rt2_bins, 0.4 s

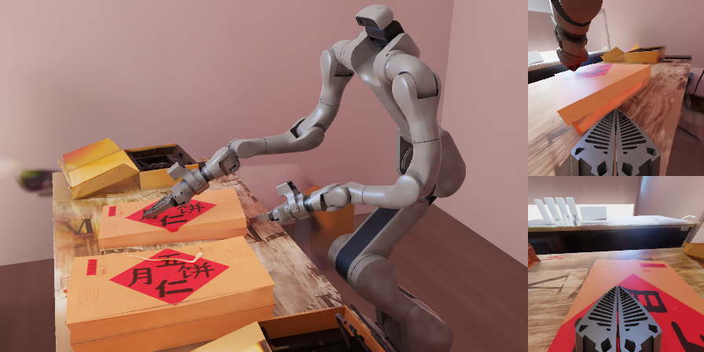R 693 -315 72, 83 -11 -55, -13 -99 0, 0. L 332 -242 26, 62 -65 -43, -76 -64 -13, 0. Base. Camera 982 1627 919, -33 -88 -34, -94 35 0

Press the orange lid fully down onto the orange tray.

0 128 128 128 128 128 128 255 130 128 126 128 128 128 255 128 128 128
